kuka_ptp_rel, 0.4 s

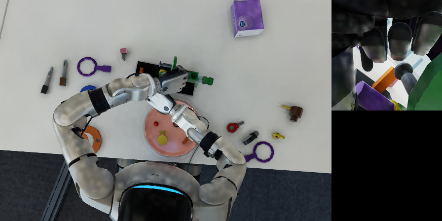R joints -27 -27 67 10 -93 13 -16, 299 47 37, 65 16 -74, -19 -91 -36, 38, tips -14 -72 126, -14 -123 125, -1 -82 78, 13 -84 74, 29 -88 66. L joints -63 46 -66 -5 76 -20 -8, 342 -4 132, 52 6 -85, -3 -100 -9, 8, tips 23 80 129, 20 101 128, 20 80 83, 32 82 74, 44 86 63. Camera 132 -11 899, 12 2 -99, 13 -99 0

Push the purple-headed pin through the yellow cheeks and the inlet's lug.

R: PTP_REL {A1 -0.58, A2 0.13, A3 0.24, A4 -0.07, A5 0.40, A6 0.01, A7 0.28}
R: GRIP(40.2)
L: PTP_REL {A1 -0.05, A2 0.05, A3 -0.19, A4 0.10, A5 0.00, A6 0.13, A7 -0.29}
L: GRIP(17.0)
L: SET_thumb({thumb_x -0.6, thumb_y -3.0, thumb_z 1.4})
L: SET_index({index_x -0.1, index_y 2.1, index_z 1.1})
